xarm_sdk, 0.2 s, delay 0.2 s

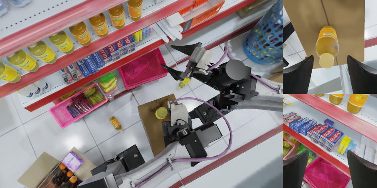R 246 -97 688, 86 51 6, 48 -84 24, 68. L -12 3 517, 24 -11 -96, -38 -93 2, 59. Camera 78 109 1229, 18 -11 -98, -50 -87 0
right.set_servo_cartesian([246.0, -96.7, 687.7, 76.4, -75.8, 133.8])
right.set_gripper_position(668)
left.set_servo_cartesian([-12.1, 3.5, 517.1, 179.1, -15.6, -21.8])
left.set_gripper_position(573)

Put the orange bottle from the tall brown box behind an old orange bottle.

right.set_servo_cartesian([245.8, -96.6, 687.9, 76.3, -75.8, 134.0])
right.set_gripper_position(665)
left.set_servo_cartesian([-11.2, 7.5, 514.1, 179.7, -15.2, -22.4])
left.set_gripper_position(567)
